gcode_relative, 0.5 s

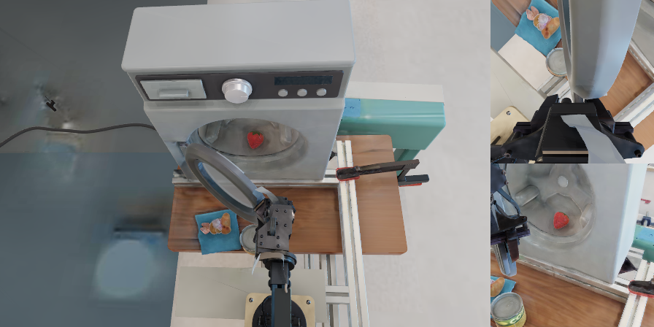R 177 19 228, 14 11 -98, 74 -67 4, 28. Camera -2 0 923, 41 10 -91, 5 -99 -9

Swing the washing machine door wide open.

G91 G1 X-45.5 Y56.8 Z-0.7 A0.6 B2.1 C-16.0 S26.9
